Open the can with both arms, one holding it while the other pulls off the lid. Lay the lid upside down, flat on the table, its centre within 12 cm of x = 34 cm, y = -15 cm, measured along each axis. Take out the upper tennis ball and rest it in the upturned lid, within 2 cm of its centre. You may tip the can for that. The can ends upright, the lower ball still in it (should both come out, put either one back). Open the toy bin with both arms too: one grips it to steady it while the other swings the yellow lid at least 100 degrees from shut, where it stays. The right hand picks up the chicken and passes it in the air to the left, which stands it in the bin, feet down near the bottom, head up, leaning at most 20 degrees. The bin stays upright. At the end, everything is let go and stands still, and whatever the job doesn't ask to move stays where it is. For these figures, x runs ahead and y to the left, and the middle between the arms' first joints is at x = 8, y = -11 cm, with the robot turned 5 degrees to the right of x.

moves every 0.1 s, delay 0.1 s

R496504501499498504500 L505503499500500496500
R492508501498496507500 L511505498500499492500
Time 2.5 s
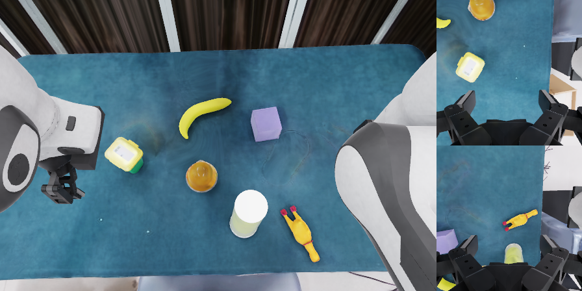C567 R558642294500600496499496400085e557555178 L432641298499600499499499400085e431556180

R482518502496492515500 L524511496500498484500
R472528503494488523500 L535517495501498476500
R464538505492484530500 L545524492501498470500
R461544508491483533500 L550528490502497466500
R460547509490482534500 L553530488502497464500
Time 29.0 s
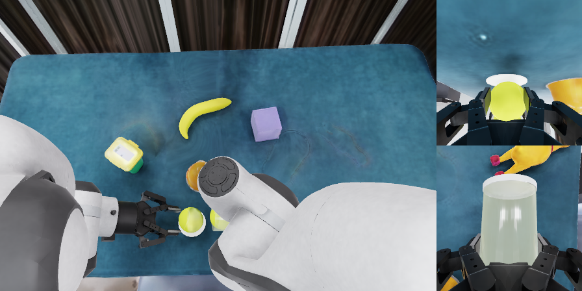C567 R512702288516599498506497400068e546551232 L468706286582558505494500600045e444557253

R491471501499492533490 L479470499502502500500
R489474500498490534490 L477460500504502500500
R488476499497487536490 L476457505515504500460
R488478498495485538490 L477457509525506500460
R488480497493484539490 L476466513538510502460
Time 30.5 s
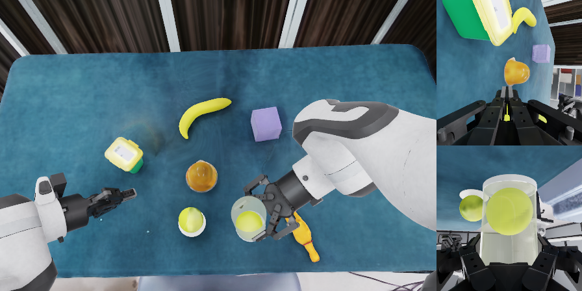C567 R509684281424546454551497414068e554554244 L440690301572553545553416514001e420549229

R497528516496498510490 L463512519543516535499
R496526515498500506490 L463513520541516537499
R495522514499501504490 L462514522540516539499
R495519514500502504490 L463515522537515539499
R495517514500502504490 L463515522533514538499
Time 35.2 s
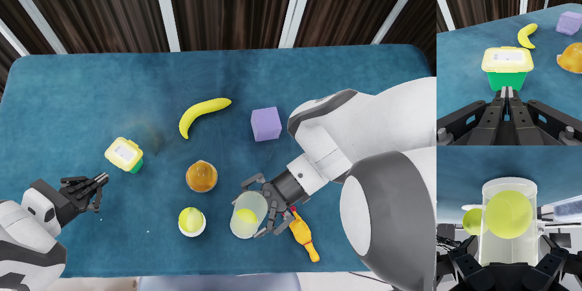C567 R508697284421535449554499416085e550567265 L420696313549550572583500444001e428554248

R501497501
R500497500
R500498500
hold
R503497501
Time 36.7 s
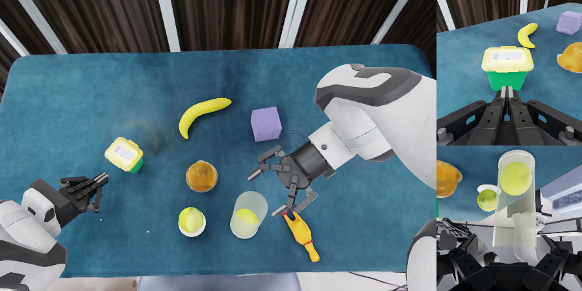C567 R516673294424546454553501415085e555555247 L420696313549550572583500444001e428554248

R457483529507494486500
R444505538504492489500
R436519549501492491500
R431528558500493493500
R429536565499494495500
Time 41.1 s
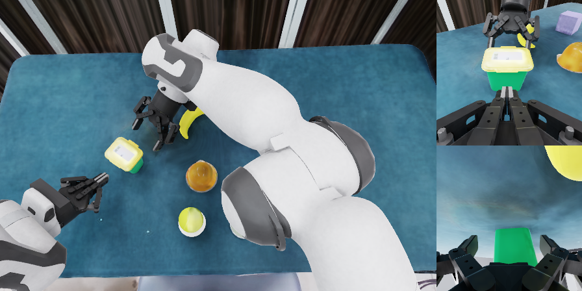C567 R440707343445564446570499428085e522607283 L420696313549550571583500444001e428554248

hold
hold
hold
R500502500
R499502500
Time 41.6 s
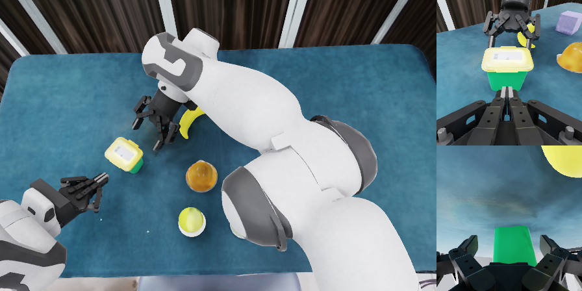C567 R441706342446564446570499428085e522606283 L420696313549550571583500444001e428554248

R499502500
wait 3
R500501502
R498501500 L501500501
R497502498 L501501502
R494504493 L503502503
R491505489 L504503505
R489506485 L505505507
R487505482 L505506508
R486503482 L504508509
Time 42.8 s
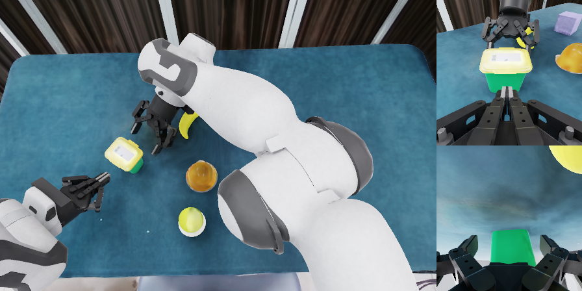C567 R439709340447565446570498429085e521606282 L422696313550550571582499443001e428554248

R485502483 L503509509
R485500487499501503500 L502510508
R485499490499502504500 L501511507
R485497495499502504500 L500511506
R485496498499502504500 L499511505
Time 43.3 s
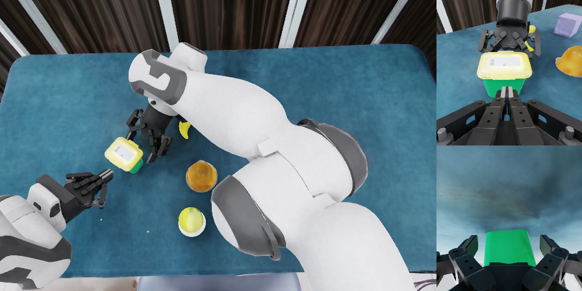C567 R435711334448566446571498429085e519605280 L423696315550549571582499443001e429554249

R486496498499502504500 L498511504
R486496498499502504500 L498510504
R487497496499500503500 L499509505
R488497495499498503500 L500509507
R490498494499494503500 L503509507
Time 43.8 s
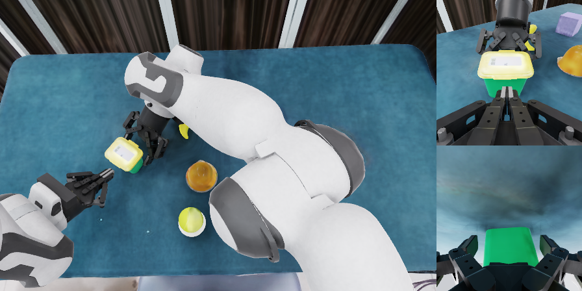C567 R433711333448566446572498430085e518605280 L423697316549550571582500443001e430555250

R492498494499490503500 L504508508
R495498495499487503500 L504507508
R496501497499486503500 L503506508
R496504500499488503500 L502506507
R496507502499491502500 L501506506
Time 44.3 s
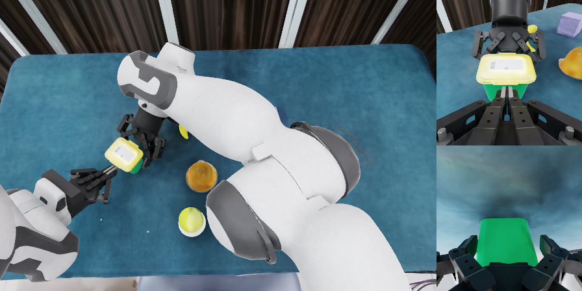C567 R432709329455566440579498439085e517606280 L425697319550550571582500443001e431555251

R495508503499494502500 L500507504
R495507503499496502500 L499507502
R495506503499497502500 L499507502
R496505503499498502500 L498507501
R496503504 L499506502
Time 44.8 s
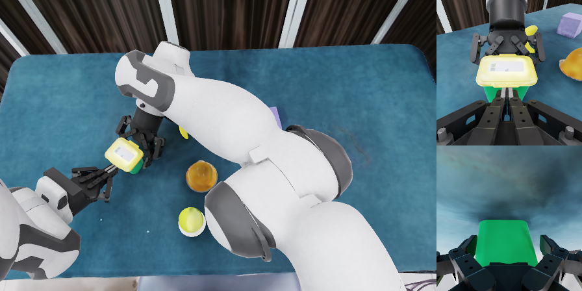C567 R432710329458565437582498443085e516611280 L426697319549550571582499443001e432556252

R496501505 L499506501
R497497505 L500504501
R498495504 L500503500
R500495503
R501496501
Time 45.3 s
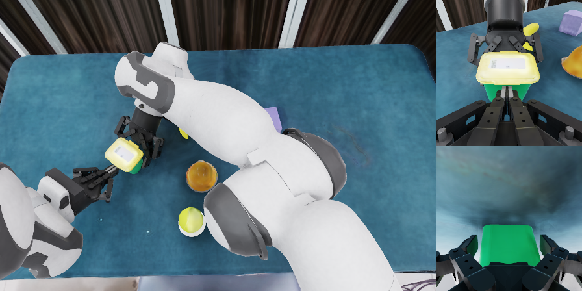C567 R431711330458565436583499444085e516614281 L425699320549550571583499444001e433557254

R502498500 L500498500
R502499499 L500497500
R501500498 L500497500
R500500498 L500497500
R500500497 L500497500
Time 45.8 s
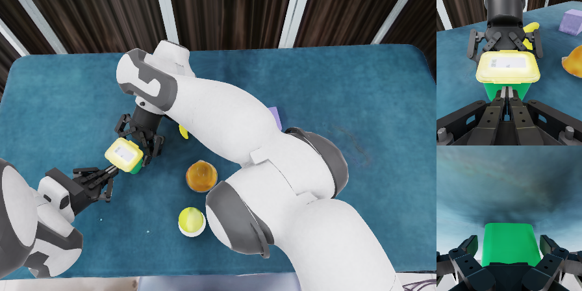C567 R431710330457564436583500444085e516614281 L425700320549551571583499444001e434557255

R501500498 L500497500
R501501498 L500497500
L500497500
L500497500
L500497500
L500498500
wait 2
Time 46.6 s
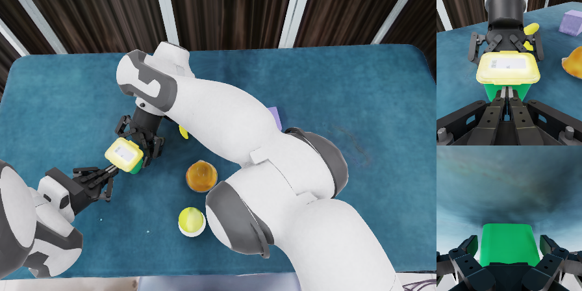C567 R431711330457564436583499444085e516614281 L425699320549550571583500444001e434557255

hold
hold
R500498501501500500460
R500499501501500500460
R500499500500500500460
R500500499500500500460
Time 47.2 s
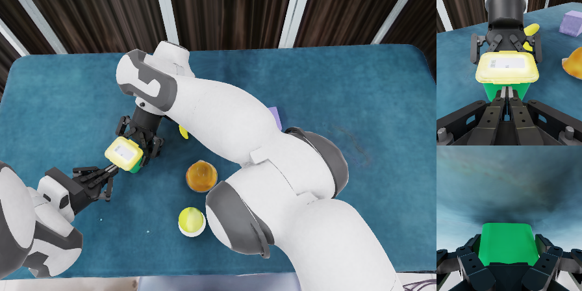C567 R431711330457564436583500444072e516614281 L425699320549550571583500444001e434557254

R500500499500500500460
R500500500500500500460
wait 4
R500501500 L500498499
R500502500 L500496500
R500503500 L500492500
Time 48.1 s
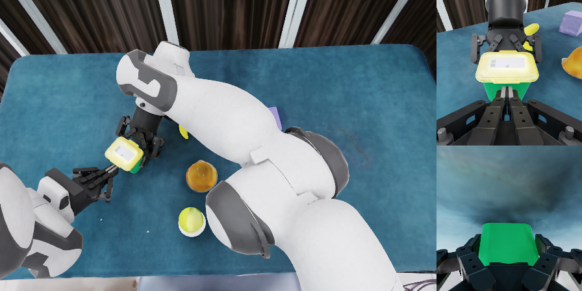C567 R431711330457564436583499444072e516614281 L425699320549550572583500444001e433557254

R500503500 L501489499
R500503500 L501485499
R500503500 L503482498
R500503500 L505481500
R500503500 L508480502
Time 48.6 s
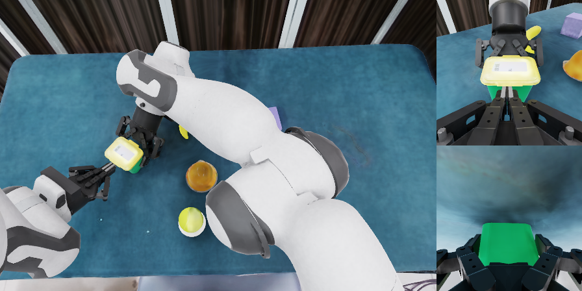C567 R431711330457564436583499444072e516614281 L424695320547550572583501445001e430554248

R500503500 L512479507
R500503500 L515479511
R500503500 L518477516
R500503500 L521476520
R500503500 L523477526
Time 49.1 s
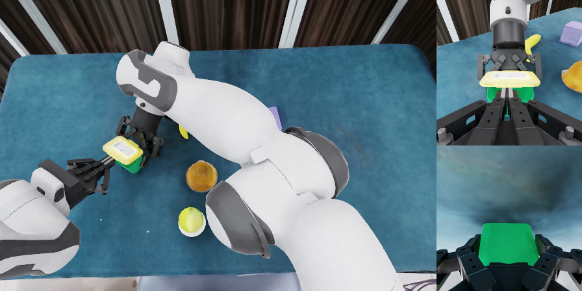C567 R431711330457564436583499444072e516614281 L426688323547550573584502445001e426550238

R500503500 L524477531
R500503500 L525484536
R500503500 L525490538
R500503500 L523498535
R500503500 L519505530
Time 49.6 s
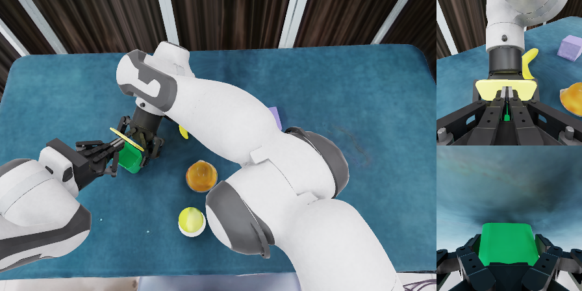C567 R431711330457564436583499444072e516614281 L434680331549548573583501444001e425549232

R499503500 L512510522497500501499
R499503500 L506513516496499502499
R499503500 L503514512496499501499
R499503500 L503512510496500501499
R499503500 L503511510497500501499
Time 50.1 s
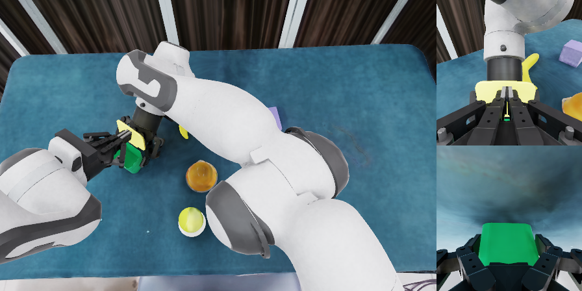C567 R431711330457564436583500444072e516614281 L437679335549548573583501444001e427550235

R499503500 L503510510497500501499
R499503500 L503510509497500501499
R499503500 L502510506497500501499
R499503500 L501508503
R499503500 L499506500
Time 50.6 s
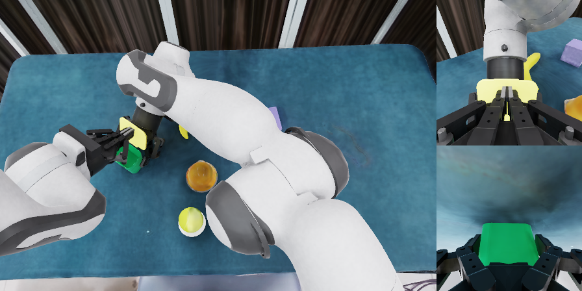C567 R431711330457564436583500444072e516614281 L438681338548549572583500444001e430550238

R499503500 L498502499
R499503500 L499498498
R499503500 L499496498
R499503500 L500495499
R499503500 L500495499
R499503500 L500495499
R499503500 L500495499
R499503500 L500495499
R499503500 L500495498
R499503500 L499496498
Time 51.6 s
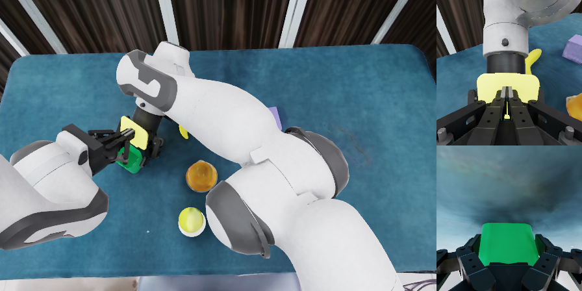C567 R431711330457564436583500444072e516614281 L438683338548551572583500444001e431551240

R499503500 L499498497
R499503500 L499499497
R499503500 L500501496
R499503500 L501501497
R499503500 L501501498
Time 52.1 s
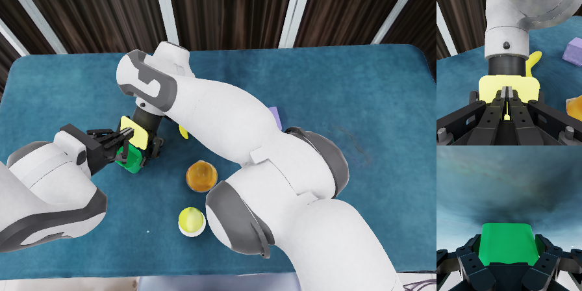C567 R431711330457564436583500444072e516614281 L438682338548550572583500445001e430551239

R499503500
R499503500
R499503500
R499502500500500500514 L498497498
R499502500500500500513 L497494495
R499502500500500500513 L493487490
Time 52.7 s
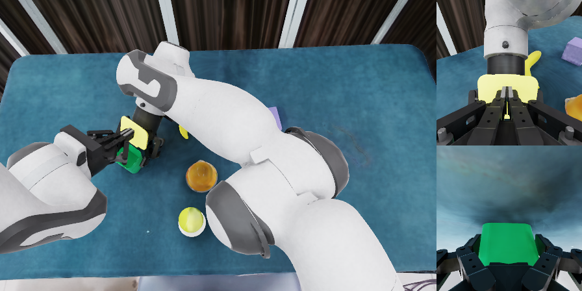C567 R431711330457564436583500444074e516614281 L438682338548550572583500445001e430550238

R499501500500500500508 L490481485
R499497501 L488471482
R498492502 L488463482
R498490502 L492457484500501499499
R498490502 L497454486
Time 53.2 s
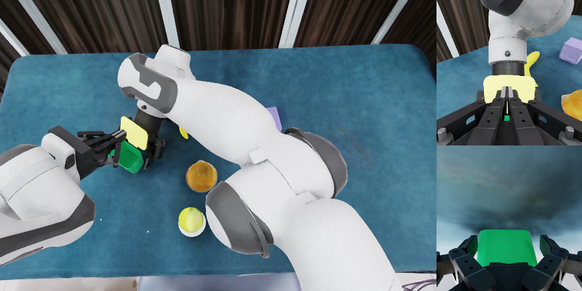C567 R432713330457564436583499444085e516615281 L435675334548551572583501444001e422549227

R499490502 L505457488499504500540
R499489502 L513462490498507501540
R503484507 L522470491497512503540
R506479512 L527477492496514504540
R514470520 L529482493495516505533
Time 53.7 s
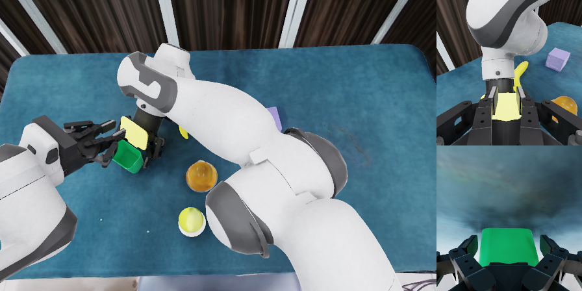C567 R431712330457564437583500444085e516615282 L438661330555550567577502436033e412551208

R522463526 L530485493495516506521
R535458530499498499500 L530485494495516506509
R545455531500498498500 L531484495496516506500
R559454528501495497500 L531483495496516505500
R569453524502493496500 L530481497496516505500
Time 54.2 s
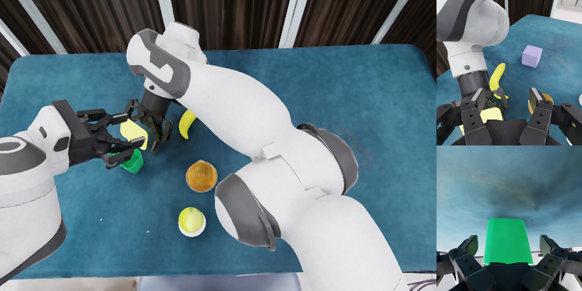C567 R440703340458565437584502446085e521614284 L450655327565557550559504420060e411551203

R578453518503491496500 L530480498496516505500
R582453513503490496500 L530480500496517505500
R586456505504489497500 L530480501496517506500
R588458498504489497500 L530481501495517506500
R590462489504488497500 L529482502495516506500
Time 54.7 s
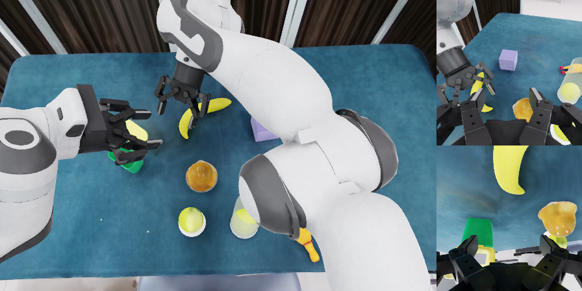C567 R467689349468571437590501455085e530604285 L463648324572562533538505408060e412551202

R591464482504488497500 L529484502495516507500
R590468472504487497500 L530486503494516507500
R590471465505487497500 L531488504494517508500
R588476457506487497500 L529491506494515508500
R585481452507487498500 L526494508494514508500
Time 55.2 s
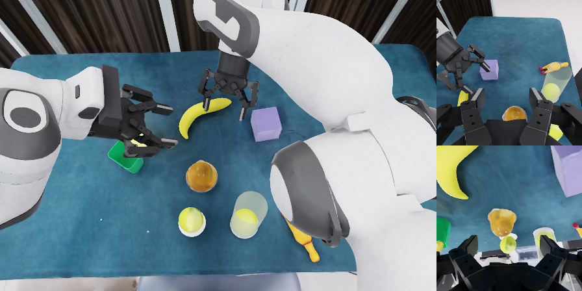C567 R500681347482577439596500471085e538587279 L473639320574565515516504401060e414551203

R582487444507486499500 L520499510495510507500
R580491438508485499500 L515502510495506506500
R575496431509485499500 L509505511496503505500
R571500425509485500500 L506506510496501505500
R564505419510484501500 L505505509496500504500
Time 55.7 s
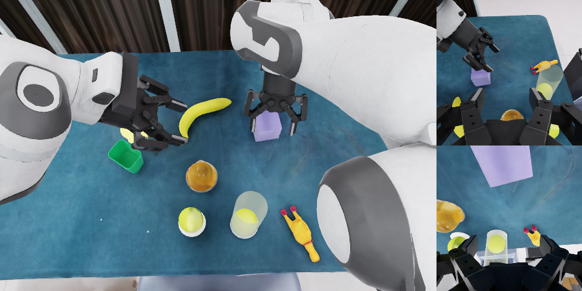C567 R529680333496583445600499491085e546568265 L479637320573568506505503400060e417549207

R559508415511483501500 L504505509496500504500
R550514412512482502500 L505504508496500504500
R542517409513481502500 L504504509497500504500
R528521410514479503500 L504504509497500503500
R516523412514478504500 L504504507498500502500
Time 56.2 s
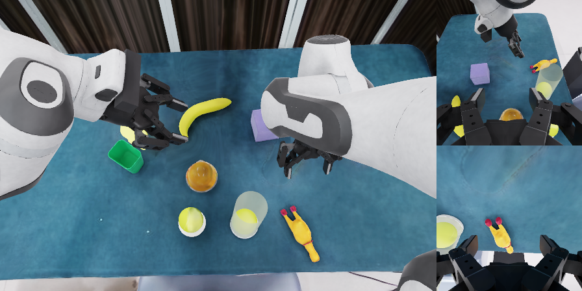C567 R549687307507590456599499515085e553554243 L479637321572570504505501400060e418549208

R501521425514478505500 L502504504
R490519436513480505500 L500502501
R485512455511484504500
R485506470508488503500 L499497497
R491500484505493502500 L499496497
